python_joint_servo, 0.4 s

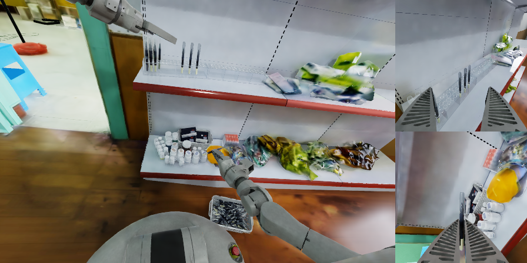R joints -71 -47 -23 -111 115 24 -3, 551 -257 446, 94 12 -33, -28 -29 -92, 8. L joints -26 38 43 -84 -58 58 -29, 726 -4 911, 53 -74 -41, -81 -59 0, 119. Base. Head -14 42. Camera 46 14 1047, 72 -23 -65, -19 -97 14
right.servo_j([-1.248, -0.827, -0.403, -1.931, 2.004, 0.417, -0.058])
right.gripper.move(0.008)
left.servo_j([-0.459, 0.663, 0.759, -1.462, -1.010, 1.011, -0.509])
left.gripper.move(0.119)
base.move(0.000, 0.000, 0.000)
head.move(-0.239, 0.734)

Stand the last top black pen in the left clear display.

right.servo_j([-1.233, -0.863, -0.443, -2.047, 1.785, 0.533, -0.092])
right.gripper.move(0.000)
